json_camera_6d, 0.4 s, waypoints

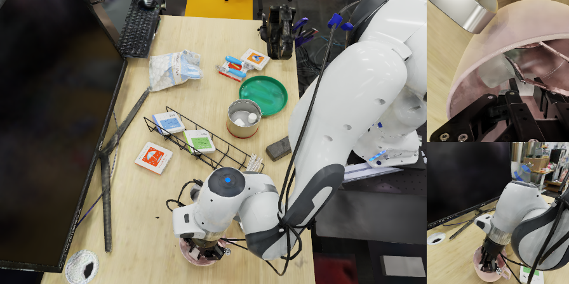R -46 306 764, -21 67 71, 80 54 -27, 23. Camera 854, 0 -46 -89
{"arm": {"position": [-0.046, 0.306, 0.764], "rotation": [0.562, -0.509, 0.652, 0.800, 0.535, -0.272], "gripper": 0.023}}

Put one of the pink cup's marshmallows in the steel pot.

{"arm": {"position": [-0.046, 0.291, 0.738], "rotation": [0.565, -0.506, 0.651, 0.799, 0.534, -0.277], "gripper": 0.023}}
